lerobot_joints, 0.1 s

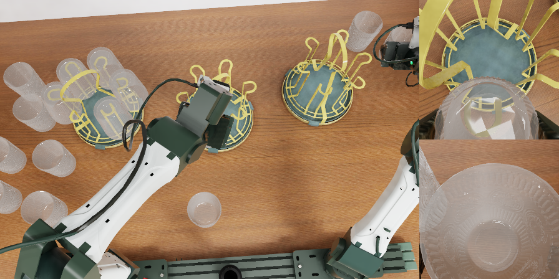R joints -31 136 99 -9 -20 -18, 544 -512 68, 74 -6 -67, -8 -100 -1, 92. L joints -39 88 68 -38 -10 -12, 324 29 178, 53 -19 -83, -39 -92 -4, 68. Camera 15 32 903, 34 0 -94, -6 -100 -2
{"right_j1.pos": -31.3, "right_j2.pos": 135.9, "right_j3.pos": 98.8, "right_j4.pos": -9.1, "right_j5.pos": -19.7, "right_j6.pos": -18.4, "right_grip.pos": 99, "left_j1.pos": -38.7, "left_j2.pos": 88.0, "left_j3.pos": 67.8, "left_j4.pos": -37.5, "left_j5.pos": -10.4, "left_j6.pos": -11.5, "left_grip.pos": 73}

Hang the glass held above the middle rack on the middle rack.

{"right_j1.pos": -31.1, "right_j2.pos": 137.3, "right_j3.pos": 102.2, "right_j4.pos": -8.8, "right_j5.pos": -19.5, "right_j6.pos": -17.5, "right_grip.pos": 100, "left_j1.pos": -37.4, "left_j2.pos": 88.9, "left_j3.pos": 66.9, "left_j4.pos": -36.7, "left_j5.pos": -8.0, "left_j6.pos": -11.5, "left_grip.pos": 29}
